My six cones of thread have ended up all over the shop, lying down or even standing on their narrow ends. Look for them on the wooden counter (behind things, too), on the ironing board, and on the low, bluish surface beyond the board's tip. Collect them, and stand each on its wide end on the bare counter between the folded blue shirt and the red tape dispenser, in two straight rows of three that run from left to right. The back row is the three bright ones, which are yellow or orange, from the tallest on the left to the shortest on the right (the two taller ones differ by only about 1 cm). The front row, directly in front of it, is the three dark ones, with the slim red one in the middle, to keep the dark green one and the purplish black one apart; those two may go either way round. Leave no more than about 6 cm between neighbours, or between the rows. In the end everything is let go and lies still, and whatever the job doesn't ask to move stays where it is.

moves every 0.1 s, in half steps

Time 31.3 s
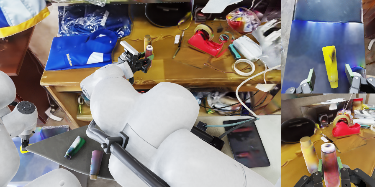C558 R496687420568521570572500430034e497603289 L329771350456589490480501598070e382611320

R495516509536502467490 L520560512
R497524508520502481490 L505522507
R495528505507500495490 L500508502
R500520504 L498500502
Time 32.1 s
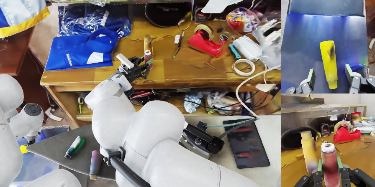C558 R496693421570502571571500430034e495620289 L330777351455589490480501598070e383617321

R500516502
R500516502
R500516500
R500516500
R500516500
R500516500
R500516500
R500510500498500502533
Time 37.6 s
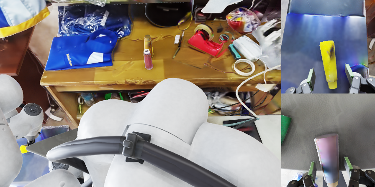C558 R434734308502598520599500490066e501580277 L330777352456589490479501598070e383617321

hold
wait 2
R500502500500500500460 L498516500
R500502500500500500460 L498532500502498500500
R500500500500500500460 L498556498
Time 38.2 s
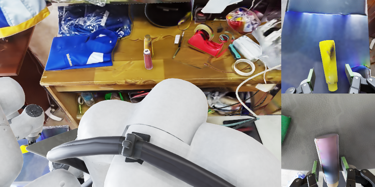C558 R434734308502598520599500490050e501580277 L330781351456589490479501598070e383621321

R500498500500500500460 L498564500
R500498500500500500460 L496554502
R502500500500500500460 L495540505
R502496504498498500460 L494520503
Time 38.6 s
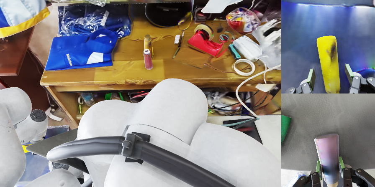C558 R434734308502598520600500490040e501580278 L330791351455589490479500598070e382631320

R503494508498498500460 L496512500
R504482520492484501490 L500504500
R507474527486470502490
R514470534480458500490
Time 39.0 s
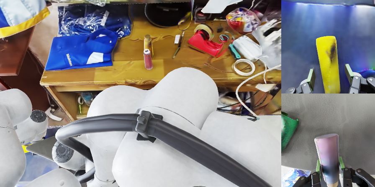C558 R435730313498599515600501507040e507579284 L329792351456589490479500598070e382632319

R520474532475450497490
R521474524473446493490
R523472525473446491490
R530470531474444489490
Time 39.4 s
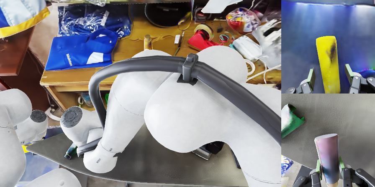C558 R441725320502600497589500545040e520578299 L329792351456589490479500598070e382632319

R536470532474442487490
R545462537476442485490
R553458540478442483490
R564454546481442478490e517496508
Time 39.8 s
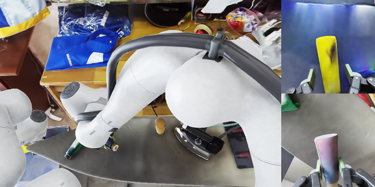C558 R452717329518597486561500579040e528578305 L329792351456589490479500598070e382632319

R568452548483444476490e508494501
R573448555487444475490
R580446563489442475490
R589448572493442473490
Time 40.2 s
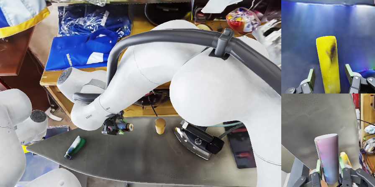C558 R469707341541591491522500598040e530576305 L329792351456589490479500598070e382632319

R592446573495442472490
R590446579499442472490 Le509502505
R591446581501444472490 Le509502507
R590452592504444471490
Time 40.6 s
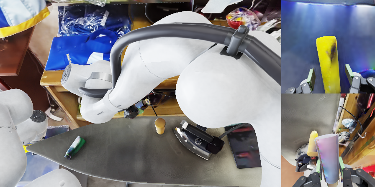C558 R488696359560579512479500598040e532572302 L329792351456589490479500598070e382632320

R586456596508444471490
R578462607512444470490
R568468612515444472490
R557478620519446473490e505488491
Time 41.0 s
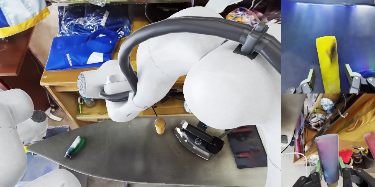C558 R503688383564562545442500581040e535568300 L329792351456589490479500598070e383632320

R553482622523446473490e504494498
R541488620527446474490
R533494617529448476490
R523502602534448480490
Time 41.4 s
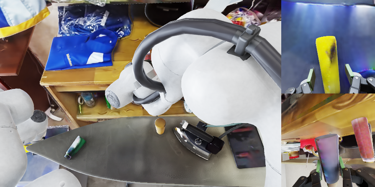C558 R512685408549539578415500553040e536569302 L329792351456589490479500598070e383632320

R517506587538450481490
R507514558536454485490
R506516546535460490490
R503526522520478496490
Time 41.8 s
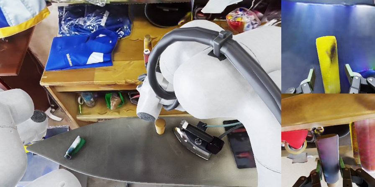C558 R514688420524514596403500524040e534576307 L329792351456589490479500598070e383632320

R503532506506494499490
R494524501
R498518502
R504516501
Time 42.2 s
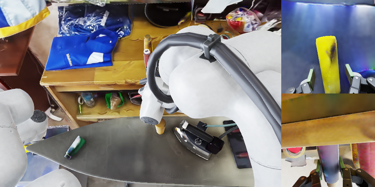C558 R513692420523512597403499523040e533580309 L329792351456589490479500598070e383632320

R502514500
R502514500
R502512500
R502512498
R502512498
R502512498
R502512498
R502512498
R502512498
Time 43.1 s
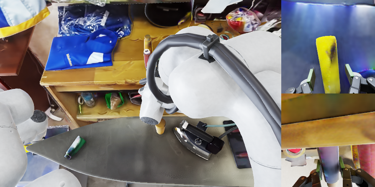C558 R513692421523511597403499523040e533580309 L329792351456589490479500598070e383632320

R502510498498500498531
R502506498498500498531
R500504496498500498531
R498496496500500498523
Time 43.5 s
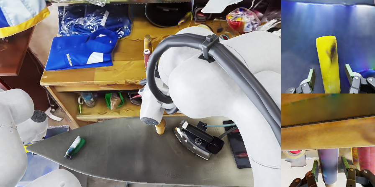C558 R513693420522512597403500522061e533580309 L329792351456589490479500598070e383632320

R496490480498504500514
R496488466496508500506
R491486441486522504500
R487488425477532507500
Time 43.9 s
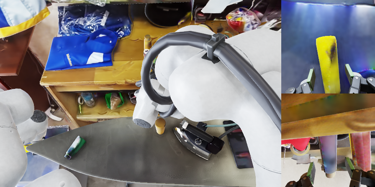C558 R511691412531519593405499532071e532576306 L329792351456589490479500598070e383632320

R478496404469542510500
R481502396467546512500
R480518386468548516500
R475522380472546518500
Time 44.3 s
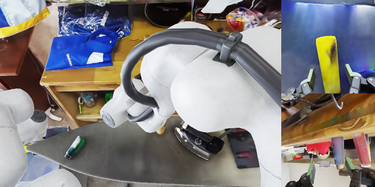C558 R506693390555543572421499561071e531570300 L329792351456589490479500598070e383632320

R477526378474542517500
R477528376476540519500
R477524378478540521500
R479522376481540523500
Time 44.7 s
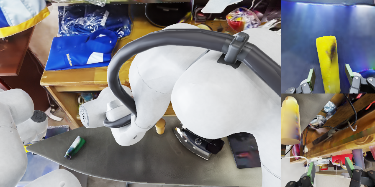C558 R500699364564562546442500581071e530568298 L329792351456589490479500598070e383632320

R483520377483542524500
R487520381485542524500
R490526423488528518500e501492492
R491532459493516509500e492506501
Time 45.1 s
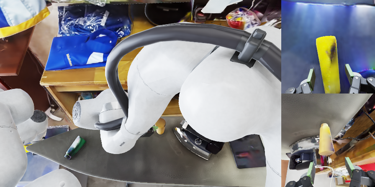C558 R497704344562574524463500593071e531566297 L329792351456589490479500598070e383632320

R494524487499506504500
R495508495
hold
hold
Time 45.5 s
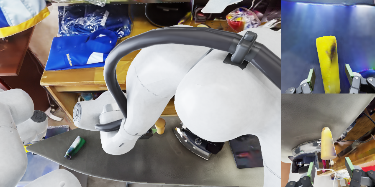C558 R497706344562575523465500594071e530567297 L329792351456589490479500598070e383632320

hold
hold
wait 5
R511512505 L500502500500500502460
R521524507 L500502500500500502460
